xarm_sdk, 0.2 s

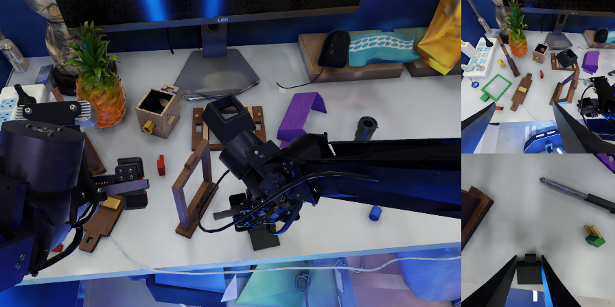R 350 -137 26, 29 0 -96, -3 -100 -1, 36. L 371 99 213, 75 -12 -66, -15 -99 1, 88. Camera 71 -12 607, 59 -15 -80, -25 -97 0
right.set_servo_cartesian([349.9, -137.4, 25.7, -179.6, -16.9, -2.0])
right.set_gripper_position(352)
left.set_servo_cartesian([370.9, 98.5, 212.8, 178.9, -49.0, -7.5])
left.set_gripper_position(850)

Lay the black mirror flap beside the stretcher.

right.set_servo_cartesian([349.9, -139.2, 16.8, -179.9, -16.5, -1.5])
right.set_gripper_position(350)
left.set_servo_cartesian([370.9, 98.6, 212.6, 178.8, -49.0, -7.5])
